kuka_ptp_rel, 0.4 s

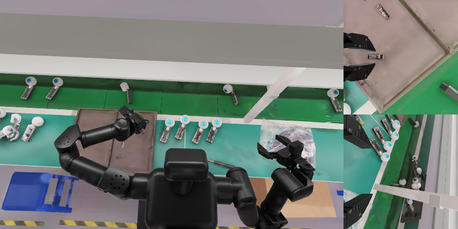R joints 26 -21 -75 -153 0 73 97, 265 -445 270, 73 34 -59, 40 -91 -2, 108. L joints -86 70 -106 -130 165 -22 73, 367 246 53, 0 0 -100, 74 -68 0, 31. Camera -33 44 1276, 39 0 -92, 3 -100 1

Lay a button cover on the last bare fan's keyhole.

L: PTP_REL {A1 0.48, A2 -0.28, A3 -0.31, A4 0.26, A5 -0.34, A6 -0.20, A7 -0.52}
L: GRIP(32.3)
